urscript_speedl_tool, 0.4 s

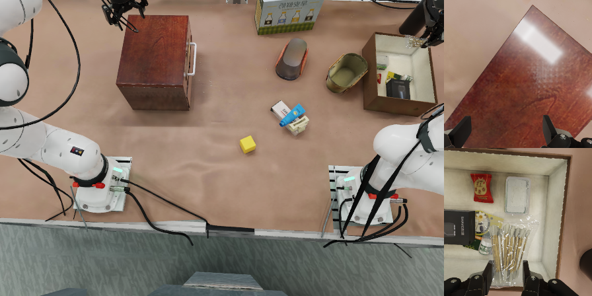R 837 893 791, 1 100 2, 12 -2 99, 40. L -327 749 749, 0 100 0, 80 0 60, 88. Camera 1080, 0 94 34, 100 0 0

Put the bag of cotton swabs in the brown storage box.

speedl(in_tool([-0.015, 0.008, 0.117, -0.01, 0.01, 0.07]), a=5) # right
rq_move(254) # right
speedl(in_tool([0.000, 0.000, 0.000, 0.00, 0.00, 0.00]), a=5) # left
rq_move(0) # left
